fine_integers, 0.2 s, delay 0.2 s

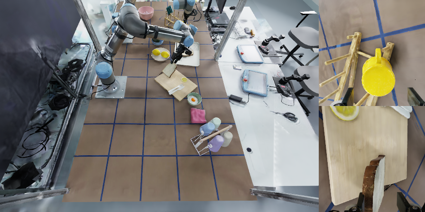R 555 -176 115, -45 -38 -81, -61 -53 59, 50. L 709 435 148, 0 51 -86, -21 -84 -50, 78. Camera 423 -1126 1010, 1 49 -87, 100 0 1
55547,-17612,11504,23171,-10549,-3543,5004,70940,43465,14826,-25949,2699,728,7766

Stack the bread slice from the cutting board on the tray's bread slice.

53915,-19072,12668,24065,-10953,-3034,4937,70940,43464,14821,-25938,2679,727,7755
